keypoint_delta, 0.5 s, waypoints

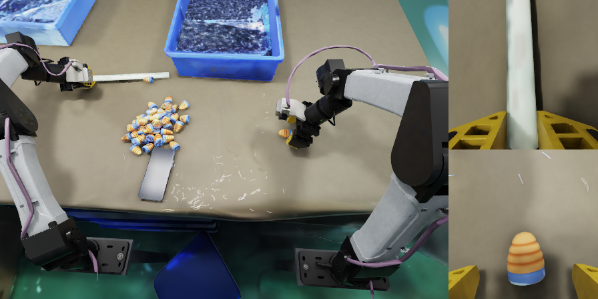R 194 588 357, -42 90 7, 19 2 98, 72. L -484 587 582, 51 70 50, 3 56 -82, 21. Camera 617, -1 89 45, 100 2 0

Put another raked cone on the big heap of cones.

R499510501496498494492497504 L504510497504499494504507488
